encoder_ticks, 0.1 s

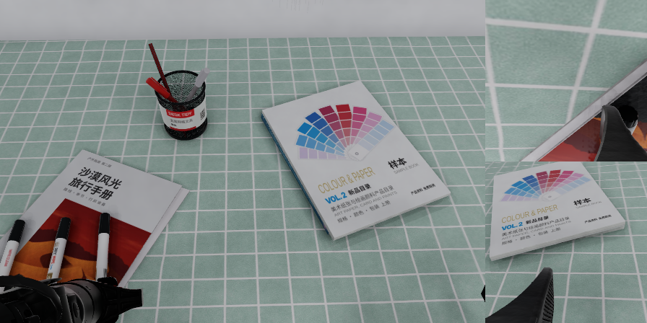R joints 5 1 1 9 21 -2, 161 -290 133, 92 11 -37, 8 -99 -10, 100. L joints -39 72 -21 45 30 102, 211 233 27, 41 12 -90, -12 99 8, 32. Camera 17 39 569, 61 -2 -79, -4 -100 0
2107,2056,2063,2153,2283,2026,100,1610,2865,1810,2555,2387,3214,32

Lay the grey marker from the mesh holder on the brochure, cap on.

2107,2056,2063,2153,2283,2026,100,1605,2664,1844,2549,2394,3216,32
